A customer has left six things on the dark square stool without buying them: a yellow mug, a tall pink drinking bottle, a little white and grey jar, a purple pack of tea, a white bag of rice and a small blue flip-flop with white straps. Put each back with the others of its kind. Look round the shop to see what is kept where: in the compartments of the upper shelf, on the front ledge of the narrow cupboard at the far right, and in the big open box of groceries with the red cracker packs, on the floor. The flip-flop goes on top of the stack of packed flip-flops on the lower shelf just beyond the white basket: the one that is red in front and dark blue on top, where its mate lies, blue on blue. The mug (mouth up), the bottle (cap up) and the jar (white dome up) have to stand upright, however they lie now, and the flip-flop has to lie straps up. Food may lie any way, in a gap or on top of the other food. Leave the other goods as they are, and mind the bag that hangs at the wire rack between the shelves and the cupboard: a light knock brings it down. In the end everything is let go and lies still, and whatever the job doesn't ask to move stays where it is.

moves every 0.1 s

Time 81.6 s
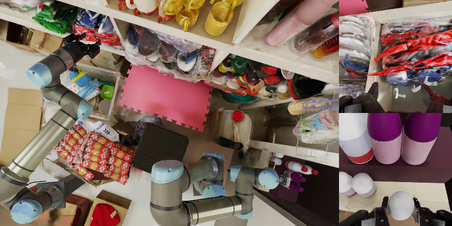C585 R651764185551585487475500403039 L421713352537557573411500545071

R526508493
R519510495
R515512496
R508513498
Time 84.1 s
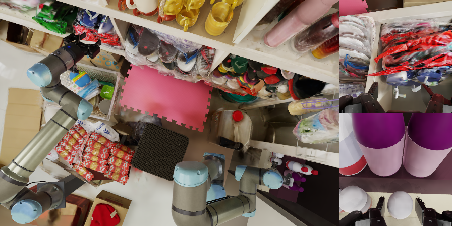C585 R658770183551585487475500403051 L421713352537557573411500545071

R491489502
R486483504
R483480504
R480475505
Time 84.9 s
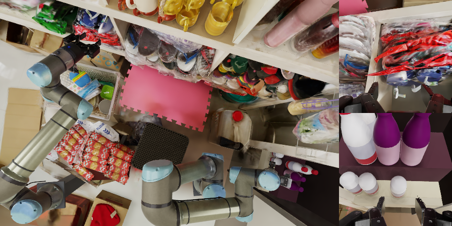C585 R646756186551585487475500403051 L421713352537557573411500545071

R491489502
R497495501
R499497500
hold
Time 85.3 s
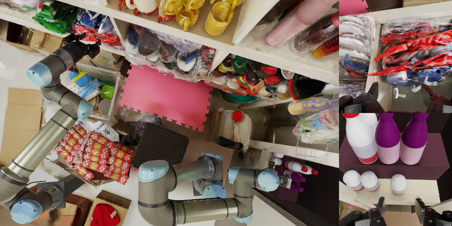C585 R644754187551585487475500403051 L421713352537557573411500545071

hold
hold
hold
hold
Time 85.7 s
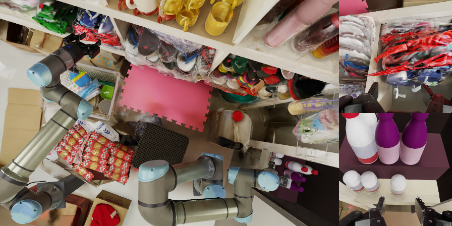C585 R644754187551585487475500403051 L421713352537557573411500545071

hold
hold
hold
hold
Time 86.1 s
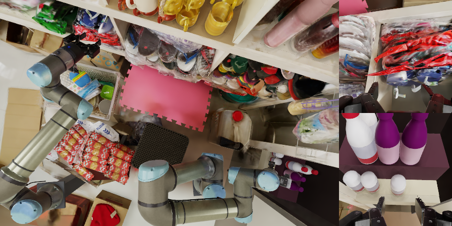C585 R644754187551585487475500403051 L421713352537557573411500545071

hold
hold
hold
hold
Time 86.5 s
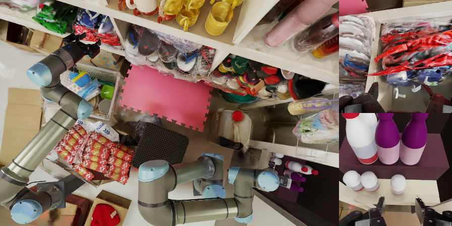C585 R644753187551585487475500403051 L421713352537557573411500545071

done
